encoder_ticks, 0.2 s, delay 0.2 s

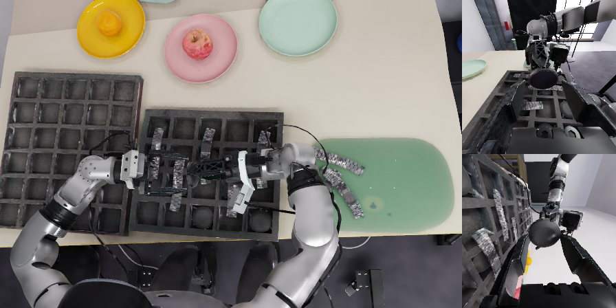R joints -73 -46 66 42 -60 -73 -50, 276 -16 139, -10 99 -7, -1 7 100, 48. L joints -54 59 -49 2 -60 1 -55, 274 14 144, -1 -98 -19, -100 1 2, 58. Camera 147 -203 867, 22 16 -96, 2 -99 -16
1215,1522,2794,2521,1365,1214,1474,48,1439,2718,1490,2073,1368,2061,1418,58

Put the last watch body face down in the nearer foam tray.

1190,1418,2793,2275,1569,1340,1855,37,1383,2801,1477,2045,1385,2144,1385,58
